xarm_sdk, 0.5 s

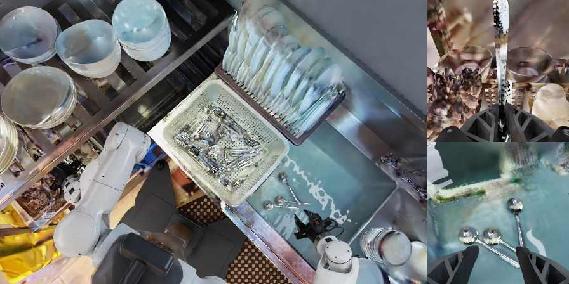R 352 -427 182, 38 45 -81, 77 -64 0, 41. L 92 553 200, 19 85 -49, 97 -23 -2, 6. Camera 233 -88 1367, 19 9 -98, 45 -89 0
right.set_servo_cartesian([352.4, -426.7, 181.6, 179.8, -36.3, 50.4])
right.set_gripper_position(420)
left.set_servo_cartesian([92.4, 553.1, 200.0, -177.2, -60.5, 74.4])
left.set_gripper_position(59)

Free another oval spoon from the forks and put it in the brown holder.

right.set_servo_cartesian([352.3, -426.9, 181.6, 179.8, -36.3, 50.4])
right.set_gripper_position(413)
left.set_servo_cartesian([92.5, 563.9, 145.3, -178.5, -48.6, 74.0])
left.set_gripper_position(0)
